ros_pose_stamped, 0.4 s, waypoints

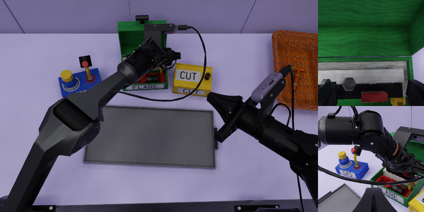R 260 -152 284, 64 72 -27, 70 -69 -18, 0. L 499 -19 74, 48 2 -88, 5 -100 1, 64. Camera -4 -6 855, 39 -4 -92, -1 -100 4
right_pose: {position: {x: 0.2597, y: -0.1520, z: 0.2837}, orientation: {x: -0.755, y: -0.258, z: -0.525, w: 0.297}}
right_gripper: {position: 0.0000}
left_pose: {position: {x: 0.4990, y: -0.0186, z: 0.0745}, orientation: {x: -0.968, y: -0.027, z: -0.249, w: 0.003}}
left_gripper: {position: 0.0642}

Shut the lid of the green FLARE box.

right_pose: {position: {x: 0.2598, y: -0.1521, z: 0.2837}, orientation: {x: -0.756, y: -0.258, z: -0.524, w: 0.297}}
left_pose: {position: {x: 0.4981, y: -0.0182, z: 0.0854}, orientation: {x: -0.969, y: -0.026, z: -0.245, w: 0.003}}
left_gripper: {position: 0.0660}
